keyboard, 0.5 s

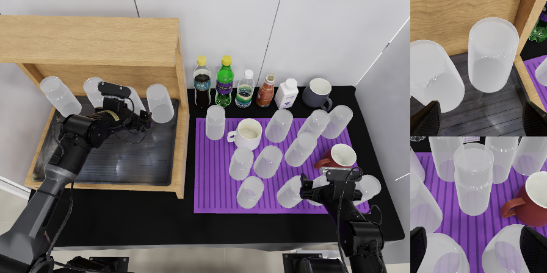R 309 685 228, 3 64 77, 100 0 -5, 81. L -194 605 390, 21 72 66, 95 -1 -30, 70. Camera 865, -1 89 46, 100 1 0

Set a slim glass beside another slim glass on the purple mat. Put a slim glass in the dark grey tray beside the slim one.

R> f4 w47 k5 x1 L> d67 f11 s26 e10 x1
